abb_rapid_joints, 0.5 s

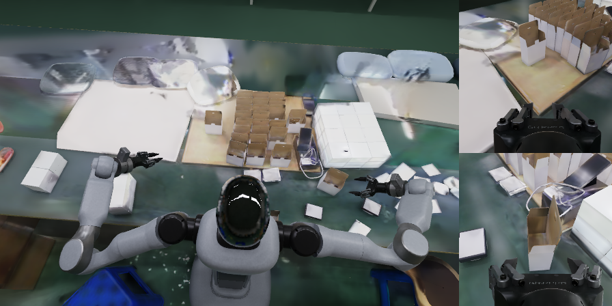R joints -135 2 81 59 48 16 -83, 356 -592 150, 32 59 -74, 88 -47 1, 82. L joints 137 -27 -101 -107 -49 28 55, 397 424 229, 59 -51 -63, -65 -76 0, 33. Camera -184 28 1355, 49 3 -87, 8 -100 1
T_ROB_R: MoveAbsJ [-134.9,1.6,80.9,59.2,48.2,16.1,-82.7], vmax, fine, tool0;
T_ROB_R: g_MoveTo 82.5;
T_ROB_L: MoveAbsJ [137.5,-27.0,-100.6,-106.7,-49.1,27.5,55.1], vmax, fine, tool0;
T_ROB_L: g_MoveTo 32.7;

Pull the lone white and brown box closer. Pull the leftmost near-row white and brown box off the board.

T_ROB_R: MoveAbsJ [-136.0,-1.8,79.5,56.4,48.2,19.7,-84.0], vmax, fine, tool0;
T_ROB_R: g_MoveTo 81.9;
T_ROB_L: MoveAbsJ [134.7,-11.7,-85.9,-118.0,-68.8,32.4,18.4], vmax, fine, tool0;
T_ROB_L: g_MoveTo 31.7;
